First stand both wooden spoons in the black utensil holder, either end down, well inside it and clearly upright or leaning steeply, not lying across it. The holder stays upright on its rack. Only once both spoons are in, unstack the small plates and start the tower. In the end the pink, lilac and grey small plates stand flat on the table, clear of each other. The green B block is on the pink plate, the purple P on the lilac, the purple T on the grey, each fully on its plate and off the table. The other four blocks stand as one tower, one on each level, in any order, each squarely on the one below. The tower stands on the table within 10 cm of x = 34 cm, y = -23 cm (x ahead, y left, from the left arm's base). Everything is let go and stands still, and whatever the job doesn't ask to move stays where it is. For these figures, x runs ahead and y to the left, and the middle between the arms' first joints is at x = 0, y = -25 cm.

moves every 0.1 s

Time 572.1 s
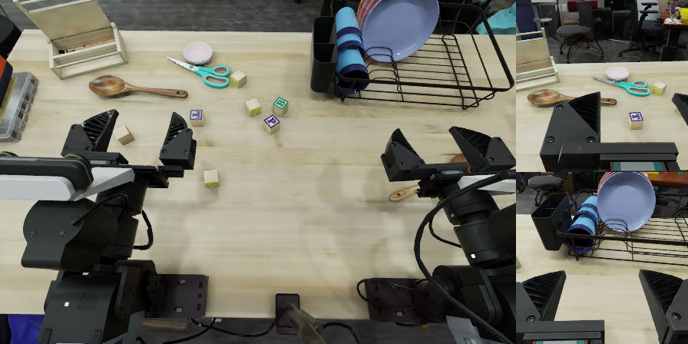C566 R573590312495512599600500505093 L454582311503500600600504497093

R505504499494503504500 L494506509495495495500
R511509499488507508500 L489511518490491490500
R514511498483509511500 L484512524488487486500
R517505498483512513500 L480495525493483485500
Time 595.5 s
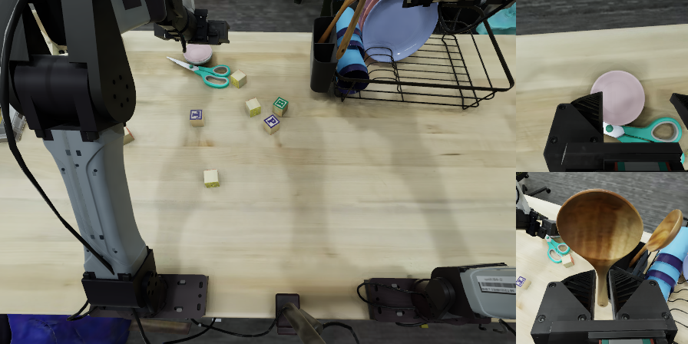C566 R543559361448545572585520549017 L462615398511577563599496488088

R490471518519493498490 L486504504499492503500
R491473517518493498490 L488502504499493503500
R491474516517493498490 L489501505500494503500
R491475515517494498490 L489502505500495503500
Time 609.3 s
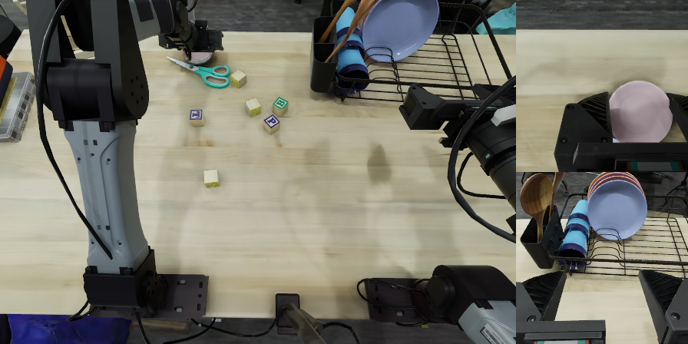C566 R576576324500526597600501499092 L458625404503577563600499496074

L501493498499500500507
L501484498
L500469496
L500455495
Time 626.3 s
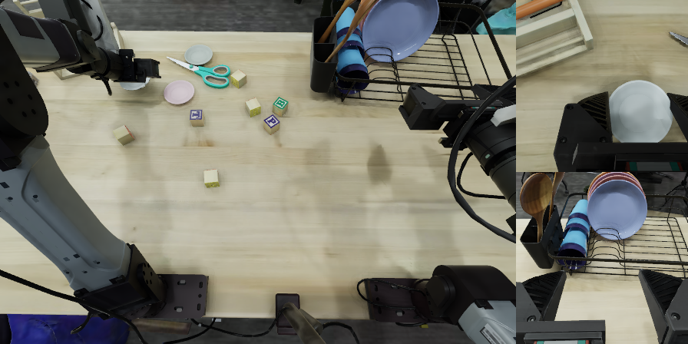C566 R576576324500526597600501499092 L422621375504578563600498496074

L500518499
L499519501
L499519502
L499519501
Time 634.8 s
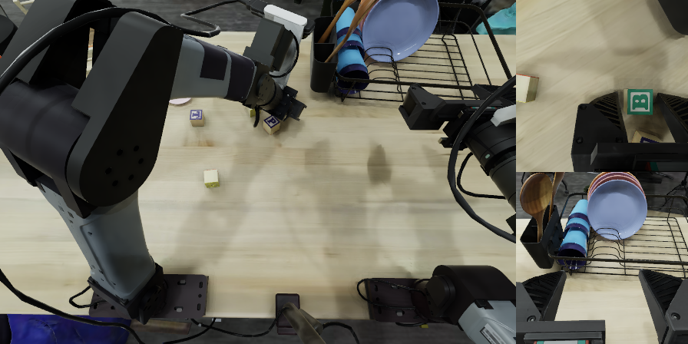C566 R576576324500526597600501499092 L516625352534581547582499443050

L499510499
L499510498
L499510498500500500494
L498509497500500500494
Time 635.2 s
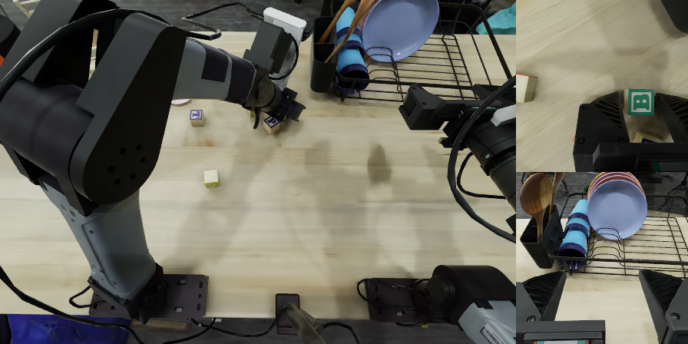C566 R576576324500526597600501499092 L515626352534581547582499443046

L499505499500500500488
L500501500500500499488
L501499501500500499488
L500499501500500499488
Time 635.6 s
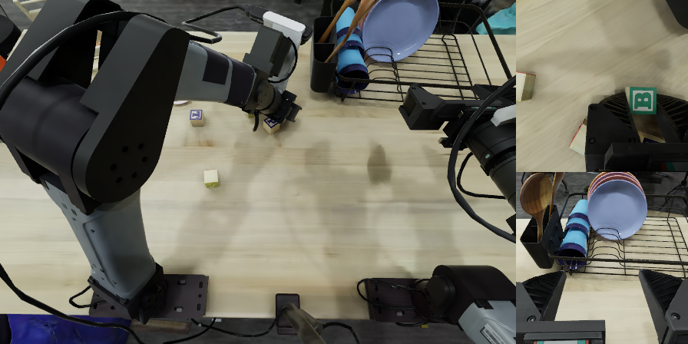C566 R576576324500526597600501499092 L515627352534581547582499443030

L500499500500500500488
L500500500500500500488
L500500500500500500494
L500500500500500500494
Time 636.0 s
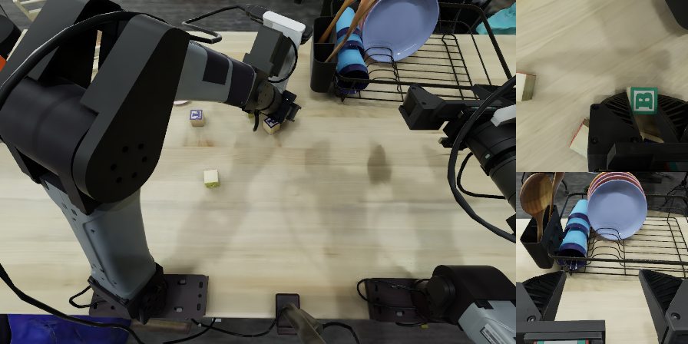C566 R576576324500526597600501499092 L515627352534581547582499443028

L500490500500500500494
L500480500500500500504
L499462500
L499444500
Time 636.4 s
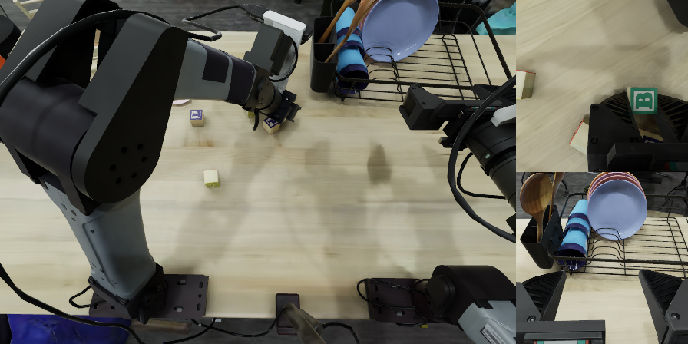C566 R576576324500526597600501499092 L515626351533583545582498443028

L493437503
L487438506503499498500
L472457506502498499500
L458476505500497500500
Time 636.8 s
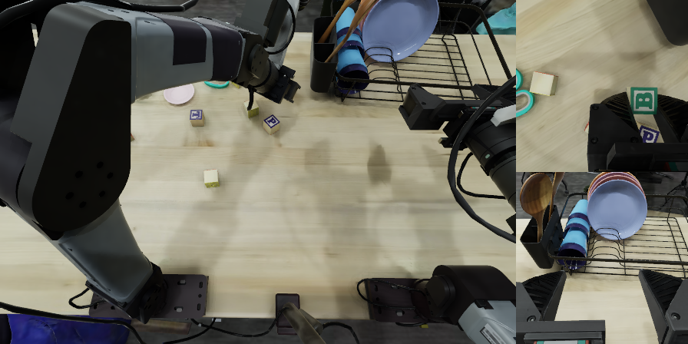C566 R576576324500526597600501499092 L511612354533581549584499446028

L459486504499498501500
L460488502500499501500
L462488500500500500500
L460487500501500500500
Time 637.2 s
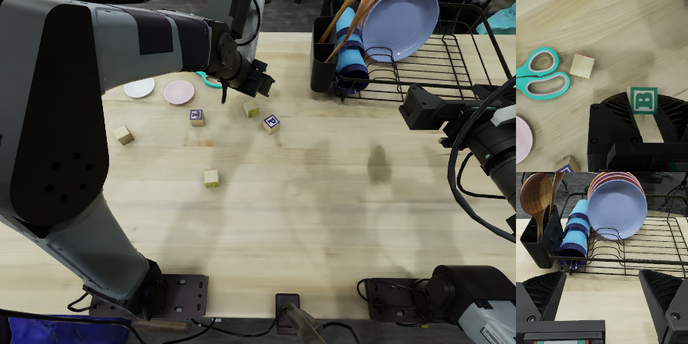C566 R576576324500526597600501499092 L498613357529582549587499450028

L470486500
L471486501502501499500
L470486501502502499500
L464487502502501499500
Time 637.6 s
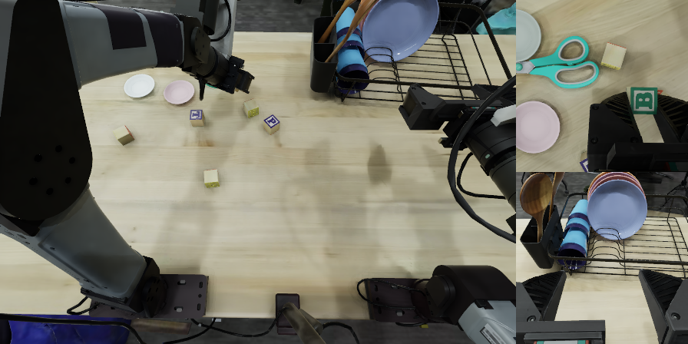C566 R576576324500526597600501499092 L487613359528582550588498453028

L470486501
L470486501502501500500
L471486501502502499500
L466486502502501499500
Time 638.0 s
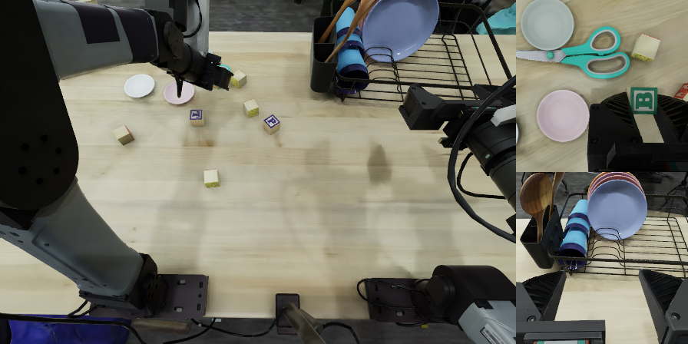C566 R576576324500526597600501499092 L474613361525582551590499457028

L472486502
L472492503
L475496504502502499500
L475500505
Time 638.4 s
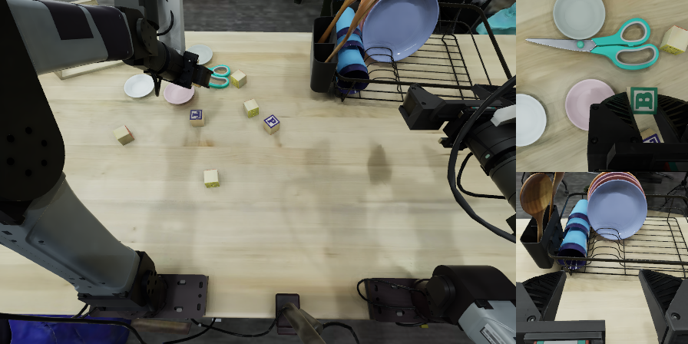C566 R576576324500526597600501499092 L463613363524582552592499460028

L475503506501501499500
L482506506
L489504507502503499500
L493501509503503499500
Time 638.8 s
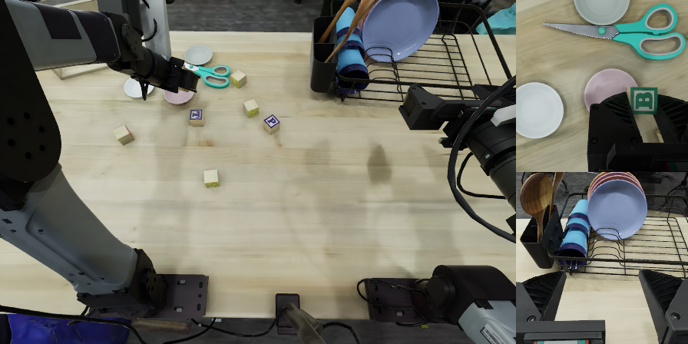C566 R576576324500526597600501499092 L455618363523583551592498462028

L494499509504503499500
L494498508504503499500
L495498507503503499500
L495499506503502499500
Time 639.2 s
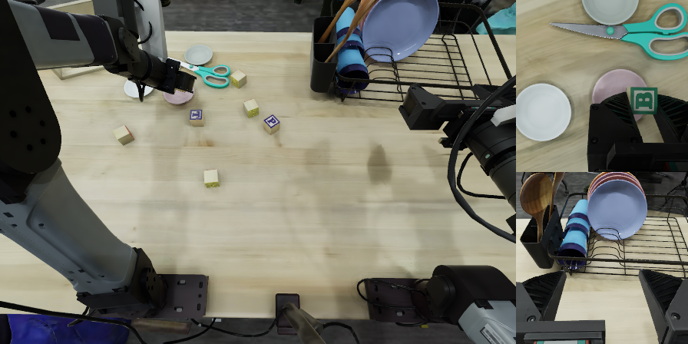C566 R576576324500526597600501499092 L453619364523582552592498462028

L497499505502502499500
L498498505502502499500
L498499504502502499500
L499498504502503499500
